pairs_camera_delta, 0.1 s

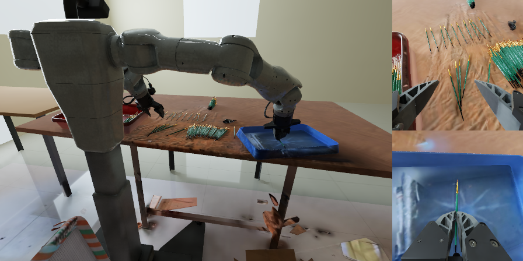R 384 39 880, 18 72 67, 98 -14 -12, 4. L -214 -77 1004, 27 59 76, 87 19 -45, 79. Camera 416, 0 -91 -40

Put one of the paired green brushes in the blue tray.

R: position x=+1 y=+5 z=+7 rotation rx=+0.5 ry=-0.1 rz=+0.0 grip=-4 | L: position x=+0 y=-3 z=+2 rotation rx=+0.8 ry=+0.2 rz=+0.2
